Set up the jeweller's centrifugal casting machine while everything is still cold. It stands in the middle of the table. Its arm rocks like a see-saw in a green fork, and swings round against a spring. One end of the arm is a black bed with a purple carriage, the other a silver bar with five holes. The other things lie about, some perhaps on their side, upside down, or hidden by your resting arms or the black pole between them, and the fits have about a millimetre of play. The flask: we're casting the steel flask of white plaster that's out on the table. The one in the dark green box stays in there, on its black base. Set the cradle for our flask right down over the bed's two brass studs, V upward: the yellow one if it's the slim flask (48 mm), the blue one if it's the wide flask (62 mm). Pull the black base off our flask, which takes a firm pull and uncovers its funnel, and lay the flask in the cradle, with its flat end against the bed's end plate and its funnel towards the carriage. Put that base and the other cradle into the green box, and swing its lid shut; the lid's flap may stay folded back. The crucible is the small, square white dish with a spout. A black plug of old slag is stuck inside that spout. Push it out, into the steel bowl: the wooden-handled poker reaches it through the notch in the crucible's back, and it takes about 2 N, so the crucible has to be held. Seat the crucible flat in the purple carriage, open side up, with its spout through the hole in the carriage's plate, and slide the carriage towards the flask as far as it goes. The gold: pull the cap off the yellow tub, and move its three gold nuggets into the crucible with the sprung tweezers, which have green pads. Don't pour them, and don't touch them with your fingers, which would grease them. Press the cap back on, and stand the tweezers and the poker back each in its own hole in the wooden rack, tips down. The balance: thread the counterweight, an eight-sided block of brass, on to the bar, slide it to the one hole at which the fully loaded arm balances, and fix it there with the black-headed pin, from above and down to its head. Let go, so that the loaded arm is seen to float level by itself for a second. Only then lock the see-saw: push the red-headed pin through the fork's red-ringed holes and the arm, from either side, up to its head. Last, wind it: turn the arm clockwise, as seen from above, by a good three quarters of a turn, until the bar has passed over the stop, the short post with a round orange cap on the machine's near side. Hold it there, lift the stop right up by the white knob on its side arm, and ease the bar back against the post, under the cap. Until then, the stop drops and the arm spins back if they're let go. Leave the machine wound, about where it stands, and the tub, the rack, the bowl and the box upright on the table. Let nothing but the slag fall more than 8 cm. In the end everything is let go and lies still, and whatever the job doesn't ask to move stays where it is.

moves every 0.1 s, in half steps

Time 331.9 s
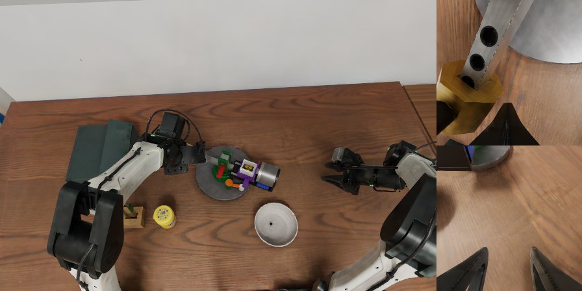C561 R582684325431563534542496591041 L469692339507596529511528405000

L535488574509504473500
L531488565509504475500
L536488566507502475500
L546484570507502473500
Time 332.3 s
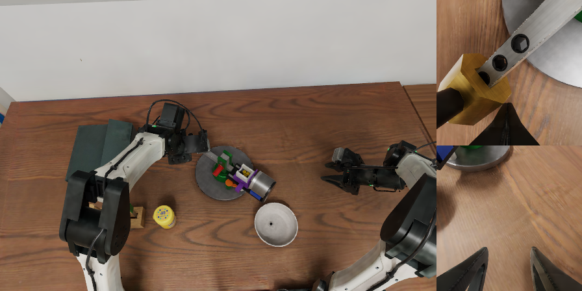C561 R582684325431563534542496591041 L474692349518593531513529405000

L542486559504502476500
L553486553502500476500
L563484553503500474500
L559486544502500476500
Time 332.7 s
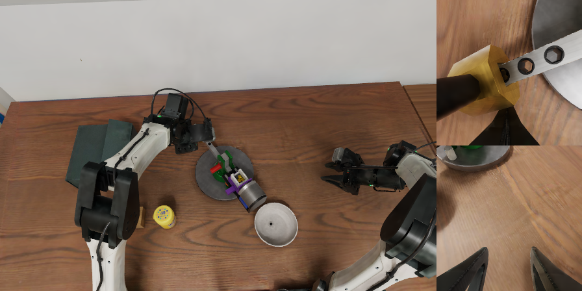C561 R582684325431563534542496591041 L479692359527591533516529406000

L572488542500498476500
L586486541498498477500
L580488531498498479500
L589488523498500477500
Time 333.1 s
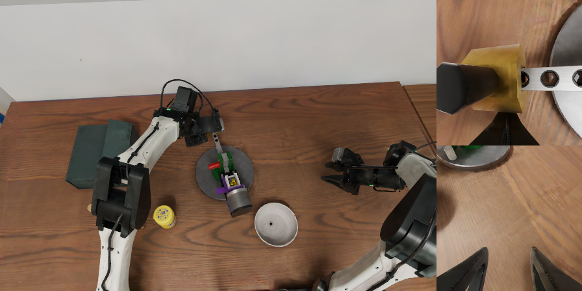C561 R582684325431563534542496591041 L487692365532589533520528406000

L594486520497500475500
L578488517498500477500
L590488507498504469500
L600488500499506463500
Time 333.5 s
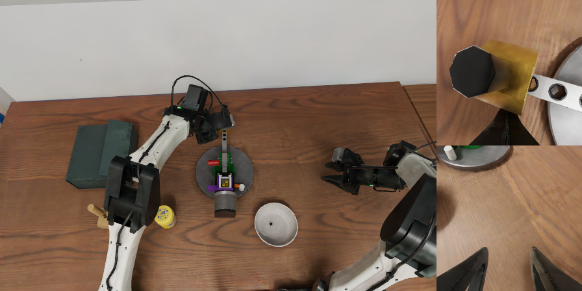C561 R582684325431563534542496591041 L498692368541585533523525406000

L587486500500506465500
L594488485496510467500
L602488474496514469500
L588494476495512473500
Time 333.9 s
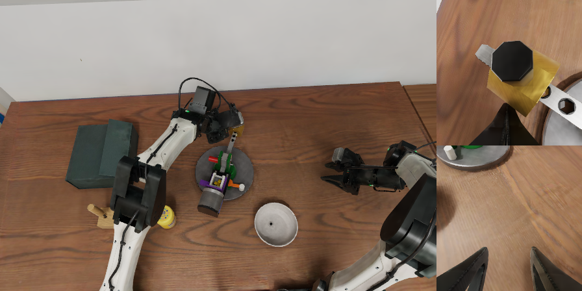C561 R582684325431564534542496591041 L509691368553578533524524406000

L593496462492514478500
L596498453492516480500
L581498460493514484500
L583500450490512488500
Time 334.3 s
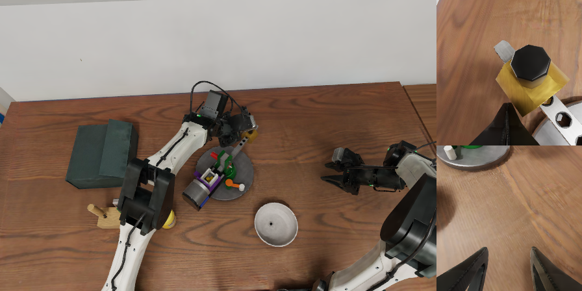C561 R582684325431564534542496591041 L520690364559575529521520404000

L584502444488510490500
L570502452487508492500
L575502447487506492500
L580500444485504491500
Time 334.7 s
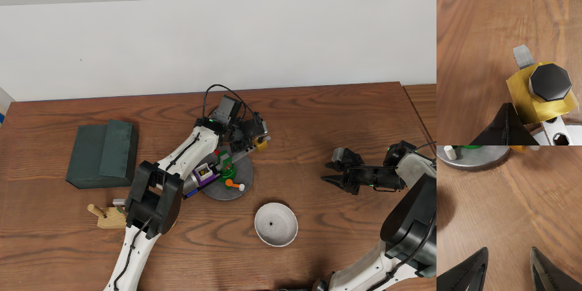C561 R582684325431564534542496591041 L530690357562575524518516403000

L568502454487502492500
L570502444485502495500
L569502436482502497500
L554500451486500497500
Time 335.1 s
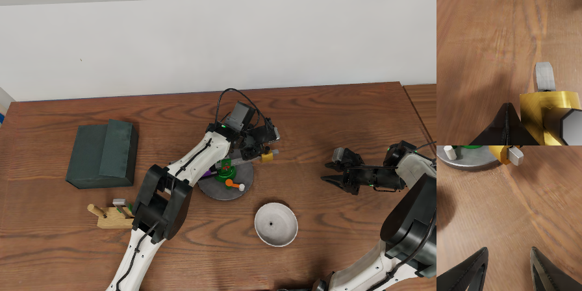C561 R582684325431564534542496591041 L538691350562576518518509402000

L544498437482506507500
L531498422479512516500
L527492444486512512500
L525492442490514512500
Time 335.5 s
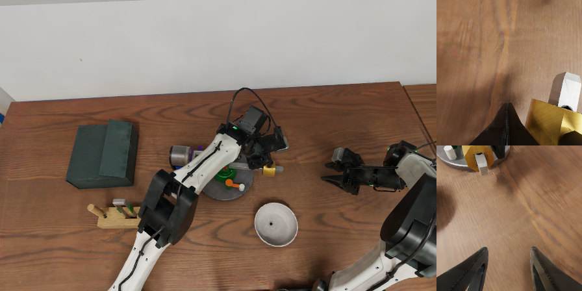C561 R582684325431564534541496591041 L541691339555583506514497401000

L517498430487516516500
L512498445492514513500
L513496439493516513500
L505496430493518517500
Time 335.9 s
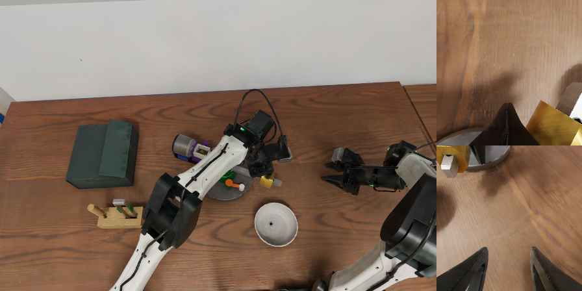C561 R582684325431564534541496591041 L539692329546589495510490401000

L494494422490522521500
L491488419492526521500
L490480425495532517500
L491474431497538516500
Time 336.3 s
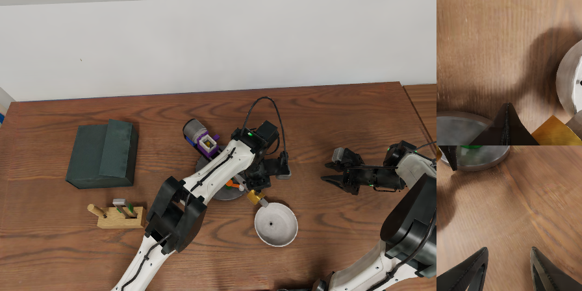C561 R582684325431564534541496591041 L533695316529594481502480402000

L488470443505536517500
L491470451511534516500
L485476461518526522500
L481472462523520527500
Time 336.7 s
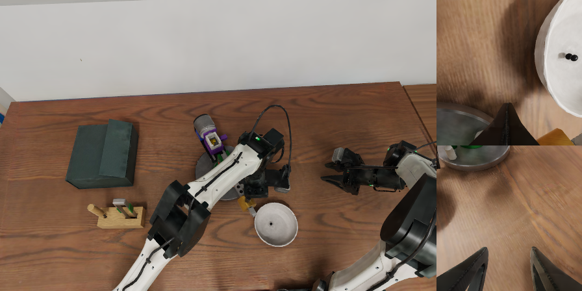C561 R582684325431564534541496591041 L529696310513597481491482402000

L476468463529512532500
L476466465532508535500
L476468467534504537500
L473472469536500537500
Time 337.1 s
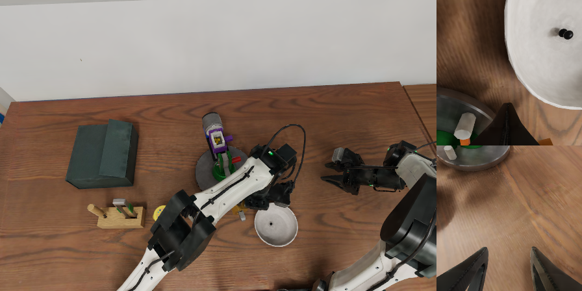C561 R582684325431564534541496591041 L525696304492599493486492401000

L463470483540498534500
L452466493543496530500
L449464501545496523500
L449464501546498517500
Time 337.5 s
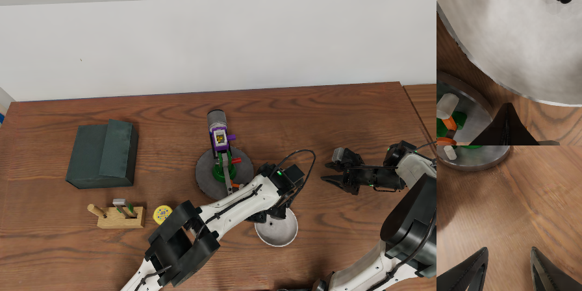C561 R582684325431564534541496591041 L519696300476597509486506401000

L449462499543500510500
L452462497540500505500
L458464498534500502500
L471466501524500500500
